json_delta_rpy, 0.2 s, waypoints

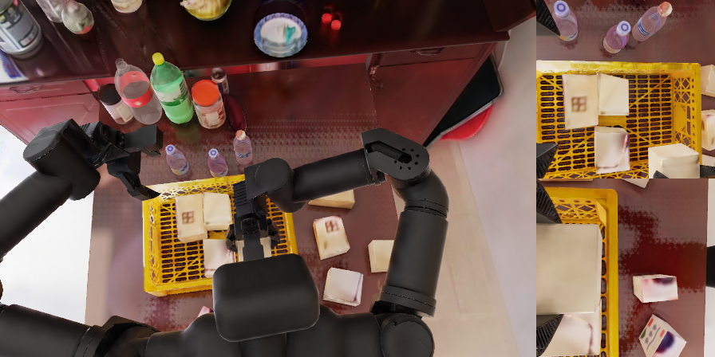R 258 14 203, -18 0 -98, -3 100 1, 87. L 433 238 332, 0 -34 -94, -100 0 0, 103. Camera 17 -20 1313, 37 -2 -93, -9 -100 -2

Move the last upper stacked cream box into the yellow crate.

{"right": {"position": {"x": 0.2, "y": 1.5, "z": -14.4}, "rotation": {"roll": 0.1, "pitch": -0.3, "yaw": 0.1}, "grip": 0.78}, "left": {"position": {"x": 0.2, "y": 0.1, "z": 0.0}}}
